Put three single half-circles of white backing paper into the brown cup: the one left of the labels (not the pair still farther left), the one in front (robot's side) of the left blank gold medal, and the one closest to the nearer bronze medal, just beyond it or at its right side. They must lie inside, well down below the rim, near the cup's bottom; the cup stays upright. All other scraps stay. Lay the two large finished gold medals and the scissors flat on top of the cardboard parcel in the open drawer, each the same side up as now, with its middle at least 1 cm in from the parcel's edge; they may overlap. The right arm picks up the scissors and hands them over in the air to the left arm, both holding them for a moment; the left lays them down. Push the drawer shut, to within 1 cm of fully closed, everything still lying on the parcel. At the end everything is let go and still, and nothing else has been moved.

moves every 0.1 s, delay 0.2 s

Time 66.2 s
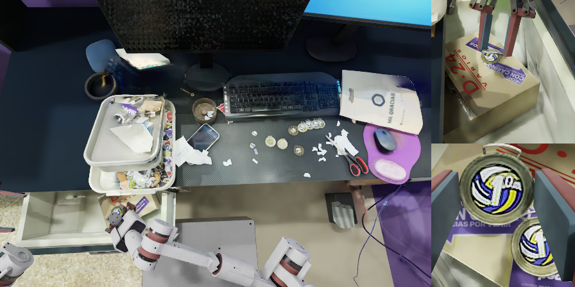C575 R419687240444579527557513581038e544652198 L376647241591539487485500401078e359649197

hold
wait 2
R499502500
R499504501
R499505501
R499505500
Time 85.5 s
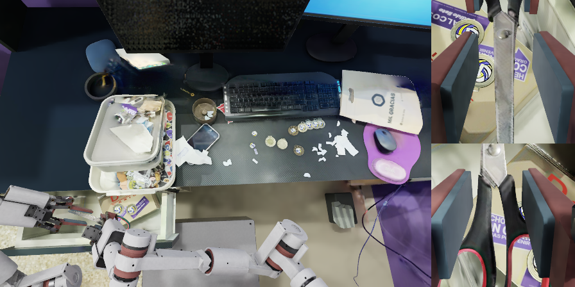C575 R415669234444580523539501592026e539643212 L407667236564573477465501406028e384658191

hold
hold
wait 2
L500500500500500500472
L500500500500500500472
L500500500500500500483
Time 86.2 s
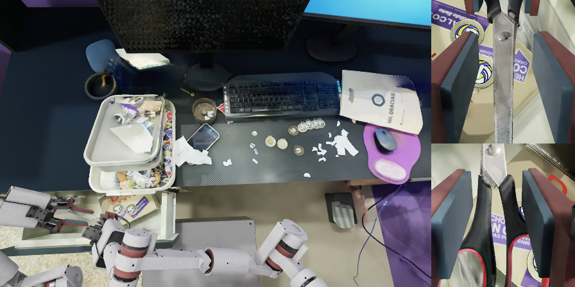C575 R415669234444580523539501592026e539643212 L407667236564573477466501406018e384658191

L500500500500500500490
L500500500500500500490
L500500500500500500490
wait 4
R500500500500500500519
R500500499500500500519
R500500499500500500516
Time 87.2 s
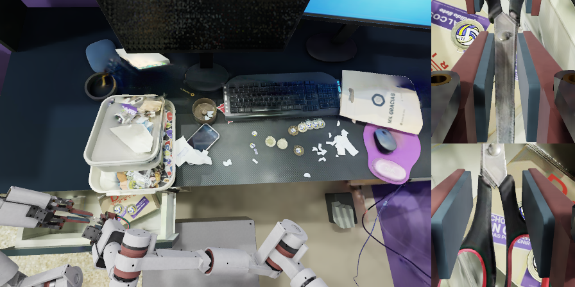C575 R415669234444580523539501592028e539643212 L407667236564573477466501406012e384659191

hold
hold
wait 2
R502495499
R504489498
R505487498
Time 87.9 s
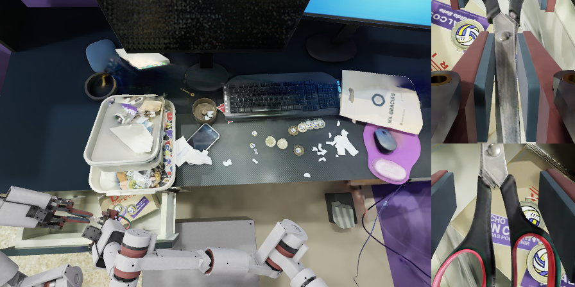C575 R416669234445580523539501592043e539643212 L407667236564573477466501406011e384659191

R505488498
R502494499
hold
hold
hold
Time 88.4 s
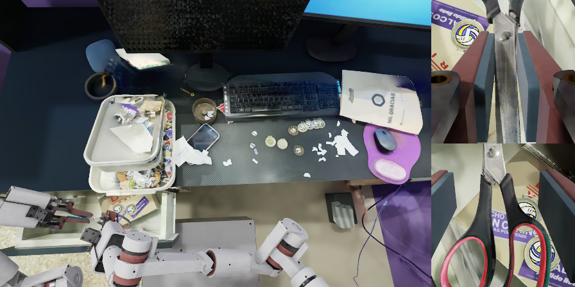C575 R417664233445580523539501592043e540644212 L407667236564573477466501406011e384659191

R502499499500499501500e504504497
R507495495499497506500e514515486
R516490492499495511500e528528472
R528487493500494514500e539536458
R539485496502496516500e546537448
R548486500505499514500e548533442
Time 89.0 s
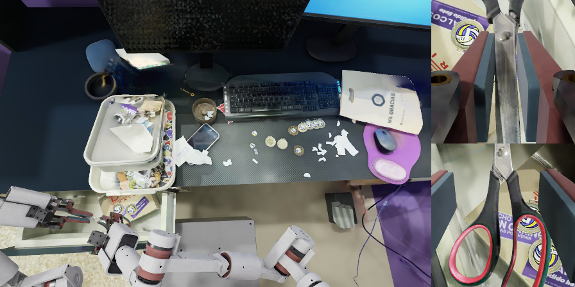C575 R425658231429568518530506595043e551653199 L407667236564573477466501406011e384659191

R551490501507501510500e544525443
R544492500507501507500e536516451
R529496499504501504500e523508468
R512500499e510503487
R503501500
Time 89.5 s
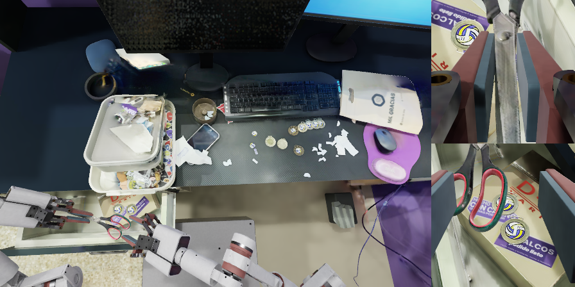C575 R445653231420555524530501596043e568663180 L407667236564573477466501406011e385659191

hold
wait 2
L505504503500496497490e508502495
L517515511500484489490e528507480
L523530516499472483490e549509464
L518543512497466483490e560506456
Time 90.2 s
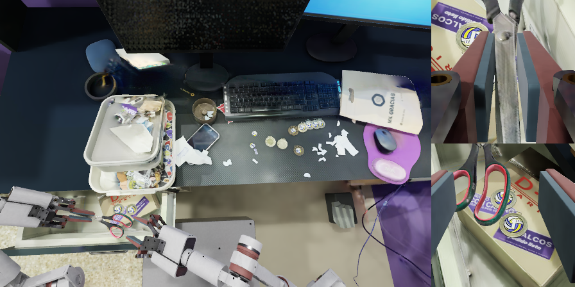C575 R445653231420555524530501596043e569664177 L412672240574566489481505402011e393660185

L509546503495468488490e556501458
L503535496495478493490e538498472
L501515495497492497490e515499489
L500503498
hold
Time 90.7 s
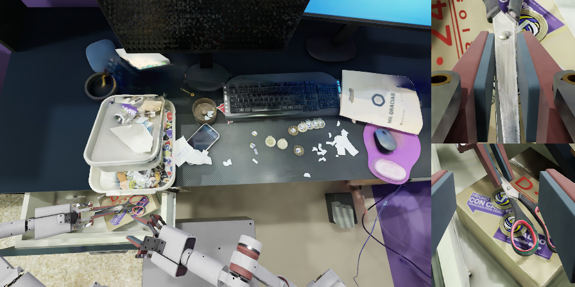C575 R445653231420555524530501596043e569664177 L415688241583554517521499402011e412661171

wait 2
L501501500
L501503500
L501504500
L501504500e492503489
L501504500e489503487
L500504498
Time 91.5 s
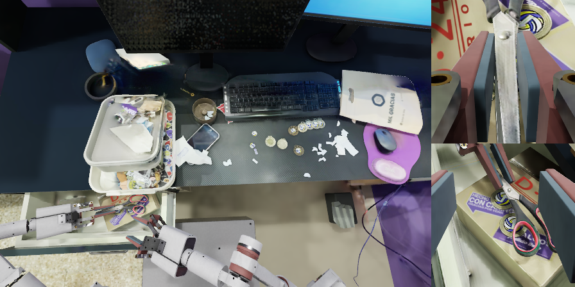C575 R445653231420555524530501596043e569664177 L415689243583553518521501402011e412661171

L500503499
L501503500
L501503500e492502491
L501503500e489502489
L500503498
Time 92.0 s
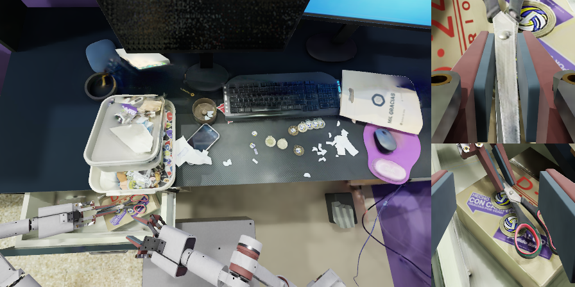C575 R445653231420555524530501596043e569664177 L415691242583554518521500402011e409662167

L500502499
L501503500
L501503500e492501492
L500502500e490502490
L500503498
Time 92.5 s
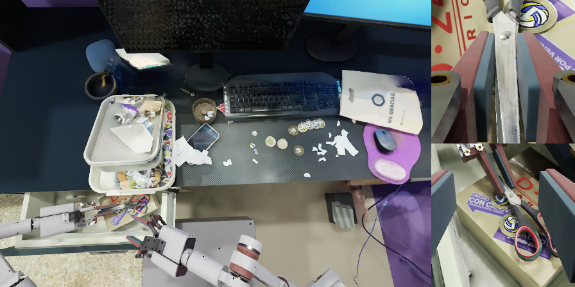C575 R445653231420555524530501596043e569664177 L416692242583554518521500402011e406663165

L501503500
hold
hold
hold
hold
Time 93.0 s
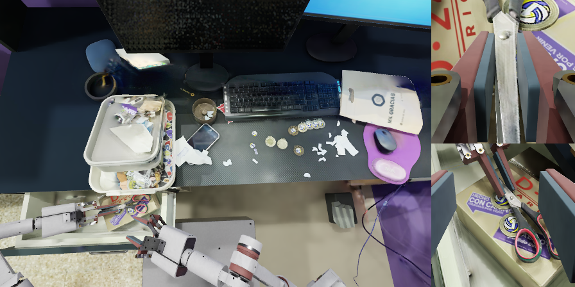C575 R445653231420555524530501596043e569664177 L416693242582554517521500402011e404663163

L500500500500500500516
L500500500500500500516
L500500500500500500514
hold
hold
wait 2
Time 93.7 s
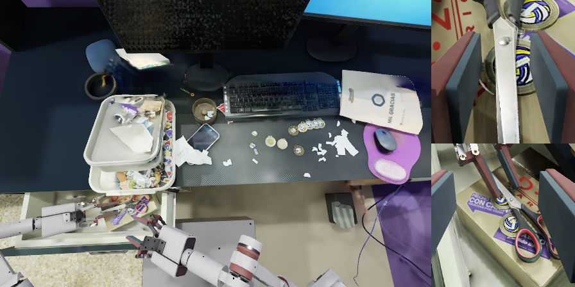C575 R445653231420555524530501596043e569664177 L416692242583554517521500402026e404663163

L498494500
L497488500
L496486500
L496487500
L496487501e491501499
L496486501e490501499
L496487499
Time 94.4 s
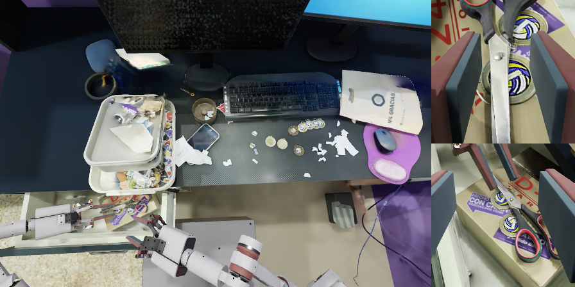C575 R445653231420555524530501596043e569664177 L414686241583554517521499402026e403663164

L496487500
L498493501
hold
hold
hold
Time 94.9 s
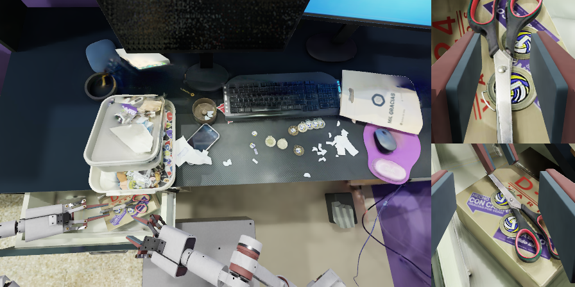C575 R445653231420555524530501596043e569664177 L413682241583554517520499402026e400663164

L498498497e500500498
L492493490500498497500e499500496
L485488481500497494500e499500492
L479483473500496492500e497500490
L474477467501495492500e496500488
L472474462503495492500e496499487
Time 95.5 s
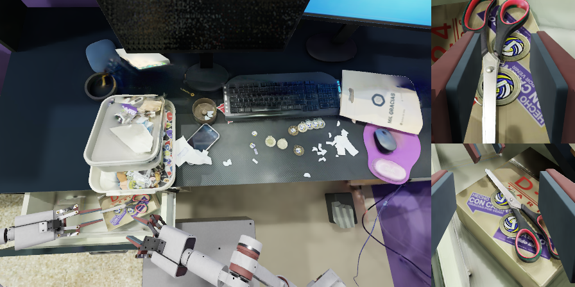C575 R445653231420555524530501596043e569664177 L408676234586546520523499403026e400663162

L472473458505495493500e497499486
L473474457506495495500e498499486
L477476457507495497500e498499488
L481479460507496499500e498499489
L486483465506497501500e498499491
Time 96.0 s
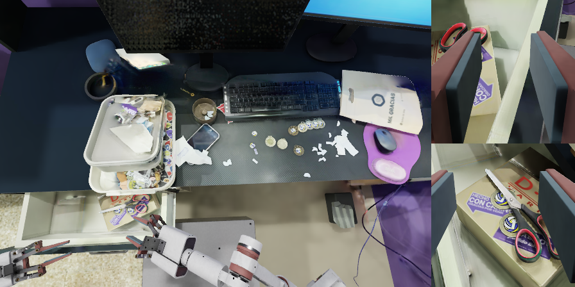C575 R445653231420555524530501596043e569664177 L395660209589533532531507405026e398663156

L490488473505498501500e498499493
L494493485503499501500e499500496
L498498495e500500499
hold
hold
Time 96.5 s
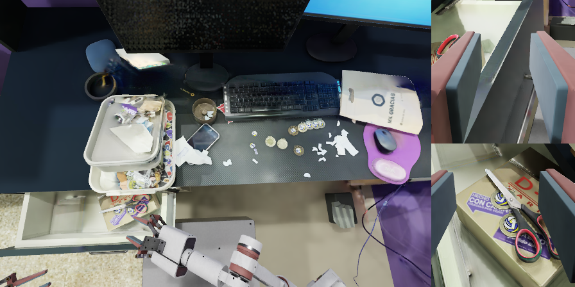C575 R445653231420555524530501596043e569664177 L391656200588532536533514407026e398662152

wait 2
L492509502498496498500e499499489
L473534504493488496500e494495465
L459561498488483498500e489491448
L466558489488487501500e491491456
L486527490494495500500e496495480
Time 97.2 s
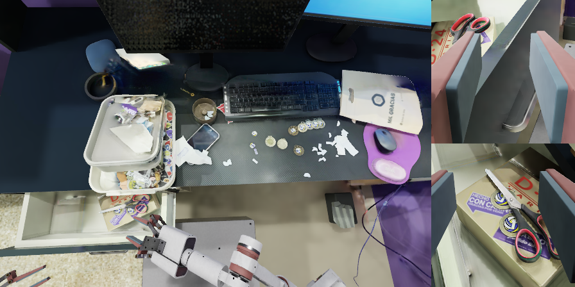C575 R445653231420555524530501596043e569664177 L380670201582533547548505413026e396661144

L498506495
hold
hold
hold
L500505503
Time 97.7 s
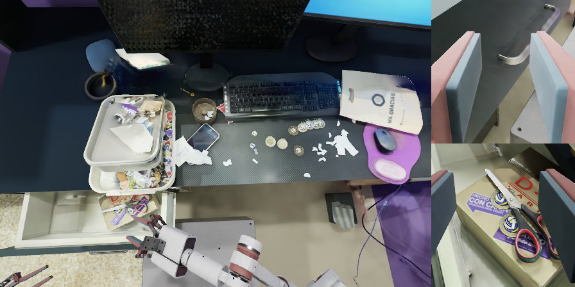C575 R445653231420555524530501596043e569664177 L377677197580536548552499415026e395659135

L500510506
L500511508
L500509506
L500504509
L500501513
L500500514
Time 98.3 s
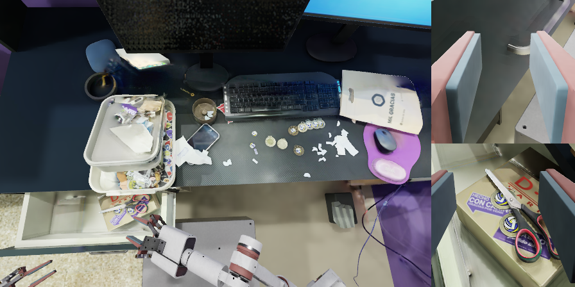C575 R445653231420555524530501596043e569664177 L377681201580536548552500415026e394660137

L501499514
L501499514e501503515
L500500515e501503515
L500500516
L500500513
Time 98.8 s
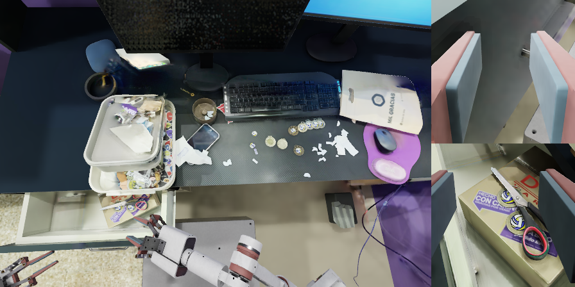C575 R445653231420555524530501596043e569664177 L377682208580536548552500414026e394661142

L500499513
L500500514
L500500515
L500500514
L500499514
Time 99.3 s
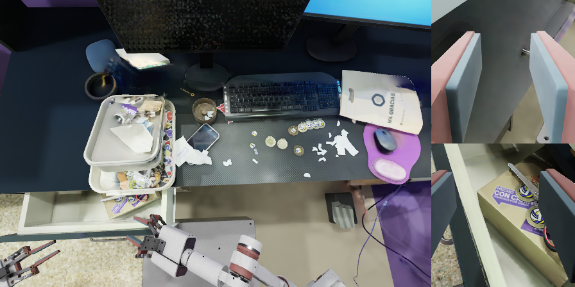C575 R445653231420555524530501596043e569664177 L377682215580536548552500415026e393662147

L500499515
L500500515e501501514
L500500513e501501514
L500499514
L500499515
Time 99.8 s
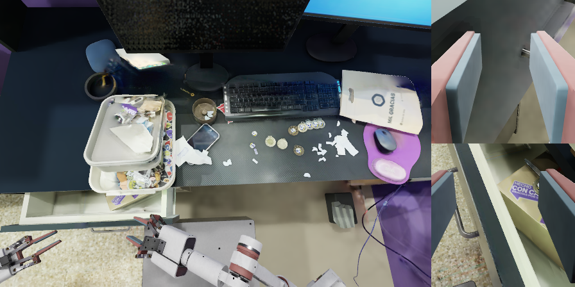C575 R445653231420555524530501596043e569664177 L376682223580536548552500414026e392663153

L501500515
L500500514
L500500514
L500499514
L500499514
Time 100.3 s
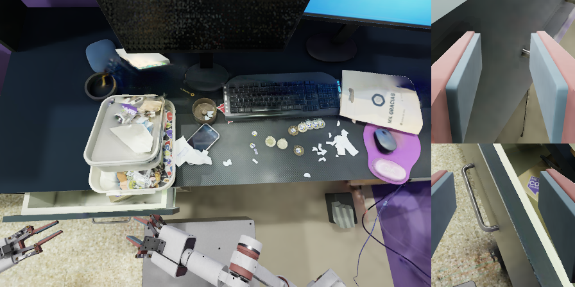C575 R445653231420555524530501596043e569664177 L376682230580536548552500414026e391663158

L500500514
L500500512
L500500510
L500500510
L501499510
